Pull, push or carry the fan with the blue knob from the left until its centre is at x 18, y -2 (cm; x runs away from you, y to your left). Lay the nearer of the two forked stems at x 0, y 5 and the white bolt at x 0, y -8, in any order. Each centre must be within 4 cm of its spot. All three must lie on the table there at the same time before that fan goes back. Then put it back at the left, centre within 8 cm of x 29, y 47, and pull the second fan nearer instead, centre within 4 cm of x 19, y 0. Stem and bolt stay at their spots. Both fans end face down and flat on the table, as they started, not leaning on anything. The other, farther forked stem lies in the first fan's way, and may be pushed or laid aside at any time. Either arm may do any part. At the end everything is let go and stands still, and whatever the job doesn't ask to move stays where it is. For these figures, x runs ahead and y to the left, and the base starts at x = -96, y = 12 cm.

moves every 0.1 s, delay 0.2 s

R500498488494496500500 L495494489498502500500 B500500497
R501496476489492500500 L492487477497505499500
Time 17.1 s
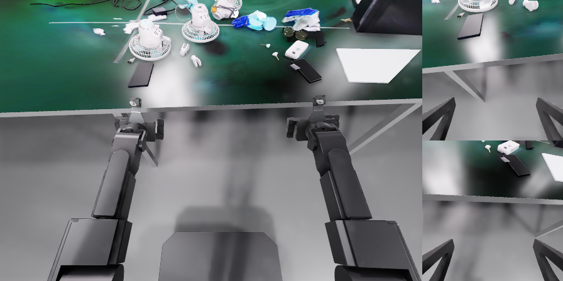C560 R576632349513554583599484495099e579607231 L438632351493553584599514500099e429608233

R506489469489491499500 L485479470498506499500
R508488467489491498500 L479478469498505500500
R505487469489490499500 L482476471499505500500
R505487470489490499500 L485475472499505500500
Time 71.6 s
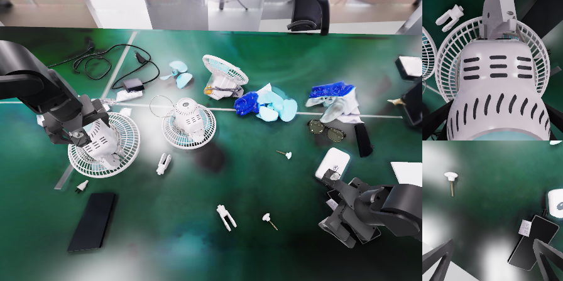C560 R580628273485598515571500570099e647555223 L421610321500600503419502441088e387513277

L476515530500503503490e509514514
L478521528
L484530518
L486533516
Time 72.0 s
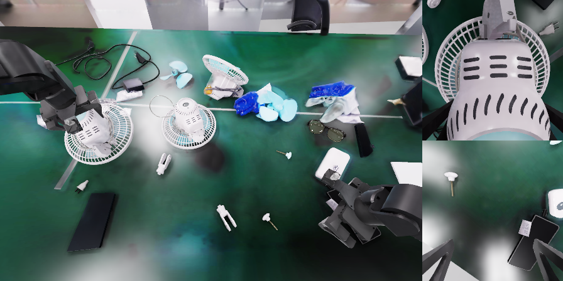C560 R580628273485598515571500570099e647555223 L412614333500600504416502446088e390515280

L490526507498499502490
L492524501498499502490e506520506
L495523501e504520504
L500524501
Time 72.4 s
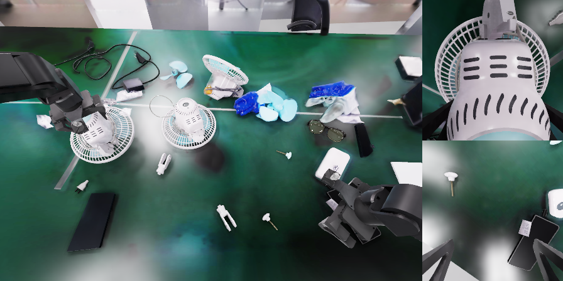C560 R580628273485598515571500570099e647555223 L408623337499600503416501446088e393521285

L501520500
L501514504
L501512505
L501513502
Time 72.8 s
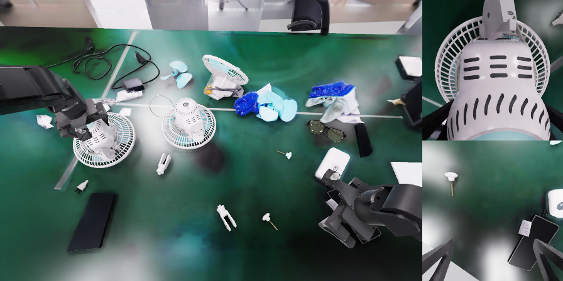C560 R580628273485598515571500570099e647555223 L407630337499600502416500446088e394526285

L501513500
L501512501
L501511502
L502510502
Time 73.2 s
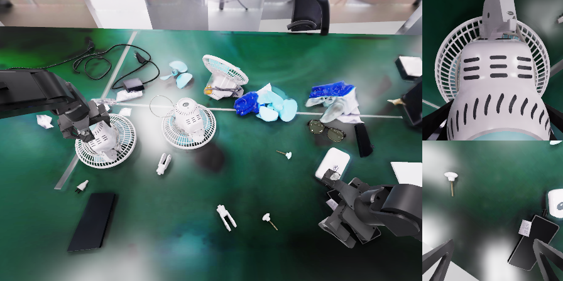C560 R580628273485598515571500570099e647555223 L407633337498600502416500446088e395529286

L502507501
L502505501
L502504502
L502504501
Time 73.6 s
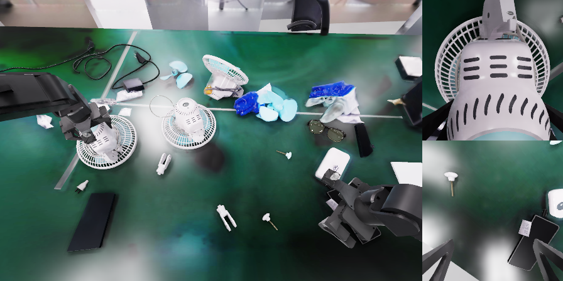C560 R580628273485598515571500570099e647555223 L407635337498600502416500446088e396530287

L502504501
L502504500
L501503500
hold
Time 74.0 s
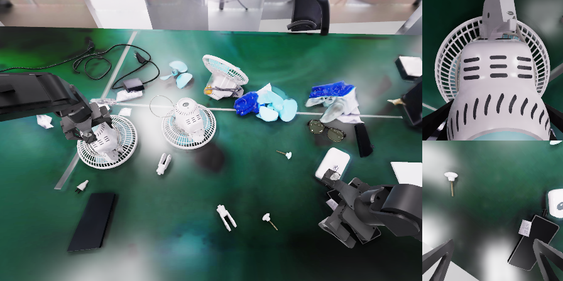C560 R580628273485598515571500570099e647555223 L407635338498600502416500446088e396530287

hold
hold
hold
L500500500500500500514
L500500500500500500513
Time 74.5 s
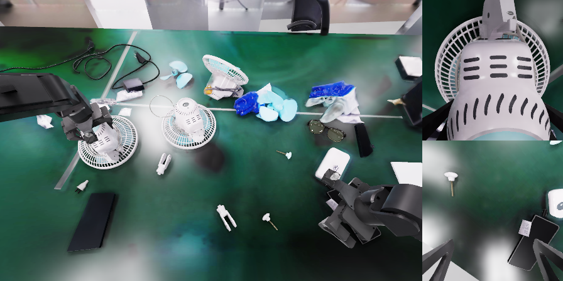C560 R580628273485598515571500570099e647555223 L407636338498600502416500446088e396531288

L500500500500500500512
hold
hold
hold
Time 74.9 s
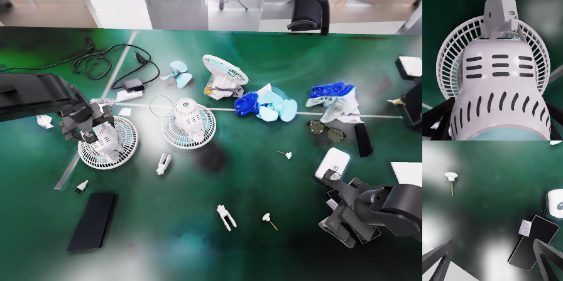C560 R580628273485598515571500570099e647555223 L407635338498600502416500445099e396530288

hold
L500492499
L500483499
L501472499
L498467496
L495465493
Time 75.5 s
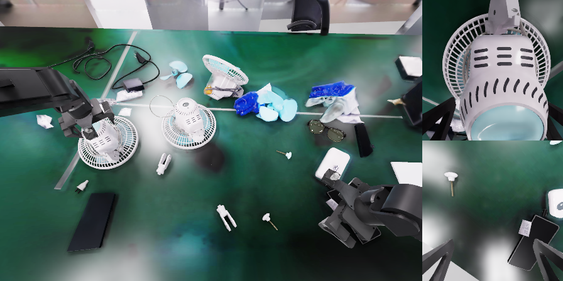C560 R580628273485598515571500570099e647555223 L409631340498600503416500446099e396528288

L496466493
L508471496
L516476499499502501500
L526487501
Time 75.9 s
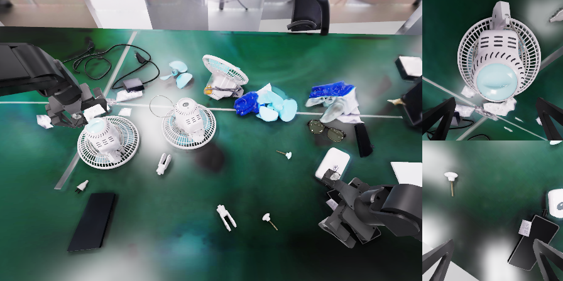C560 R580628273485598515571500570099e647555223 L410617340499600503417501445099e393520285

L534493505
L543498508499504499500
L544499509499504498500
L540501508
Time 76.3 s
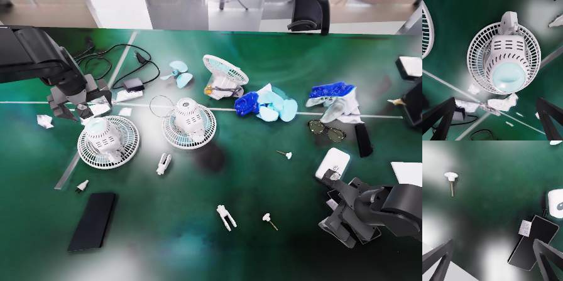C560 R580628273485598515571500570099e647555223 L418611342497600502417499444099e396517288

L537501508e516511515
L537503507
L537504507
L535503508
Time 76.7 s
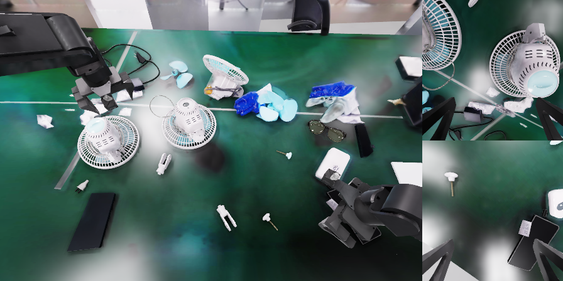C560 R580628273485598515571500570099e647555223 L433609346498600502416500446099e403518294

L536502509
L535504508
L535503508499501499500
L535503508
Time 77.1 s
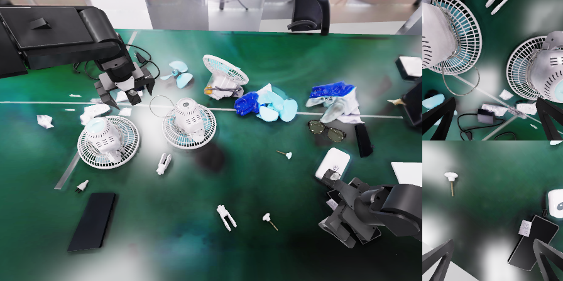C560 R580628273485598515571500570099e647555223 L447609350498600502415500447099e411521301

L534503508
L535504507499501500500
L535504507
L534504508
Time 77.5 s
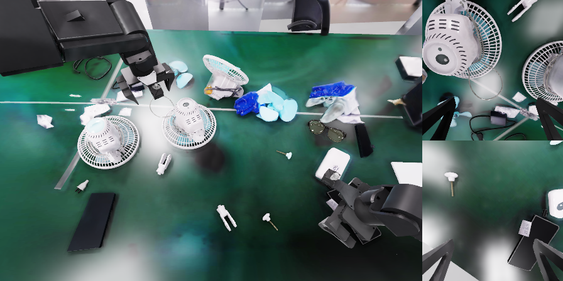C560 R580628273485598515571500570099e647555223 L461608354499600502415500448099e421523307

L531504507
L520505503
L515509502e518501506
L512512502498499500500e517502505
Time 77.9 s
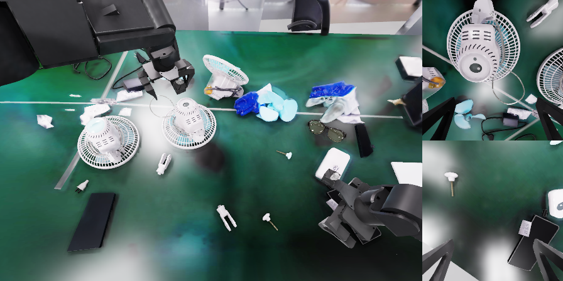C560 R580628273485598515571500570099e647555223 L474608358499600502414500449099e432524311

L509511504
L508509504
L503508501
L499511498
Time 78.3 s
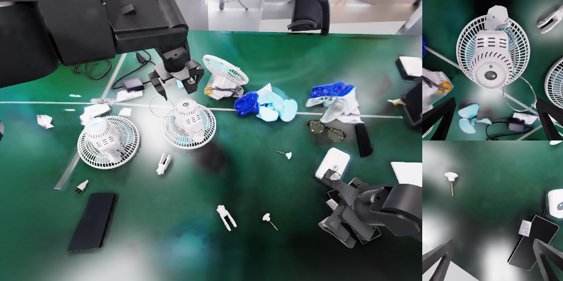C560 R580628273485598515571500570099e647555223 L480610359500600501415501448099e438525313

L497514497
L497516496
L497515497
L498514497e505504501
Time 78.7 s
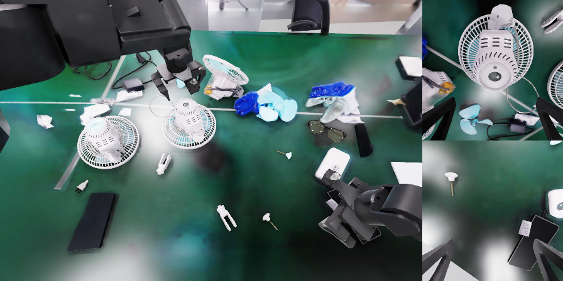C560 R580628273485598515571500570099e647555223 L481611360501600501415501448099e440525314

L498512497
L497508496
L497505499
L497504499
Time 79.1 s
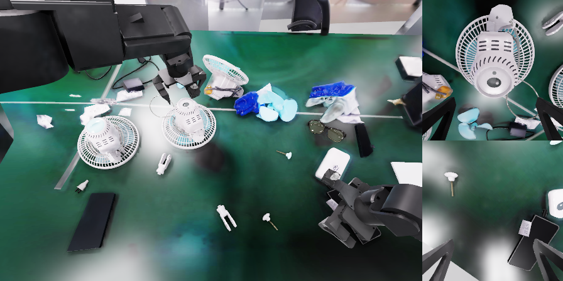C560 R580628273485598515571500570099e647555223 L481614359500600500415500448099e441527314

L497504498
L497505498
L498504498
L499503498
L500503498
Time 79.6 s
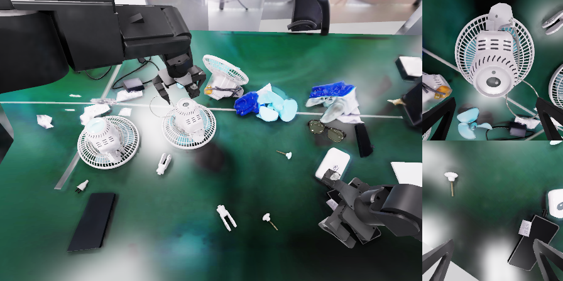C560 R580628273485598515571500570099e647555223 L481615359500600501415500448099e441527314

L500502499
hold
hold
hold
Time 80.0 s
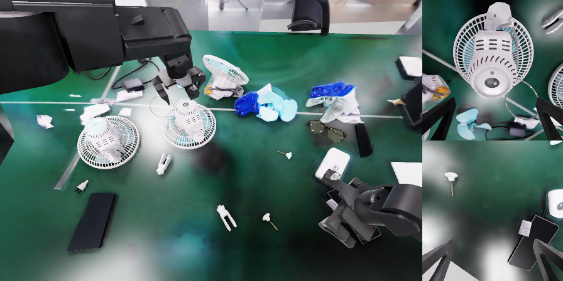C560 R580628273485598515571500570099e647555223 L480615359499600501415500448099e441527314

L503508498
L506517497
L506525496499501499500
L504527498
L498525500
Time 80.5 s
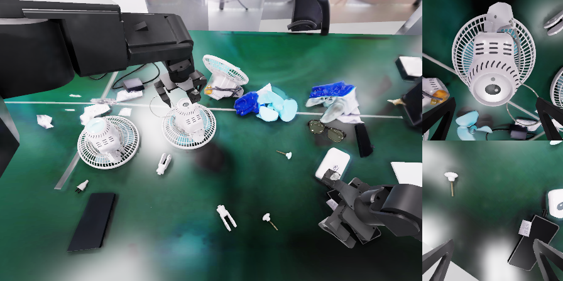C560 R580628273485598515571500570099e647555223 L482620358499600501414500449099e442530314

L497526501
L498524500
L498521500
L498514501
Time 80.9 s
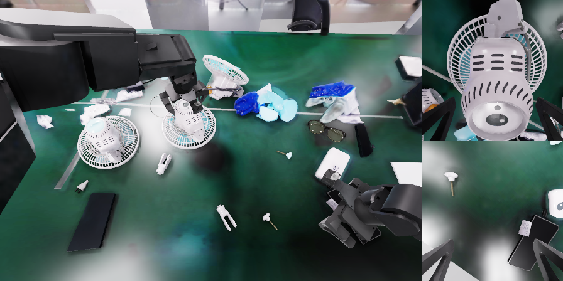C560 R580628273485598515571500570099e647555223 L483630358500600501414500450099e446536314

L497509502
L498503502500500500460
L498501501500500500460
L499500501500500500460
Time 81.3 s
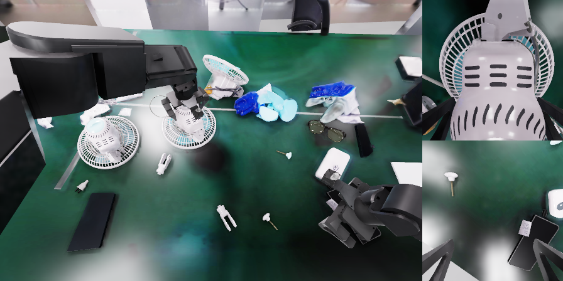C560 R580628273485598515571500570099e647555223 L482635358500600500414500449093e448540313

L499500501500500500460
L499500501500500500460
L499489501
L499479501
